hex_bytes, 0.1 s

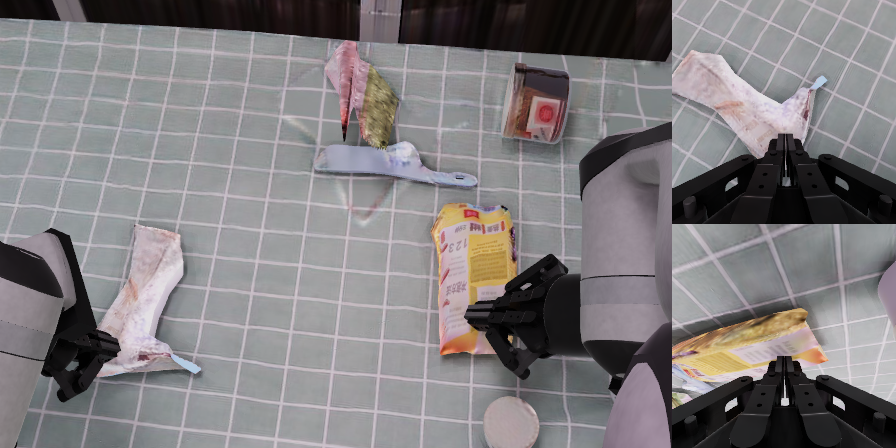R 149 846 331, -58 76 29, -42 3 -91, 1. L -231 843 297, 36 92 16, 37 1 -93, 1. Camera 890, 0 89 46, 100 0 0

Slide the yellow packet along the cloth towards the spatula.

7B9879838800800800FFE7A681A7DF7F47D1815FFF
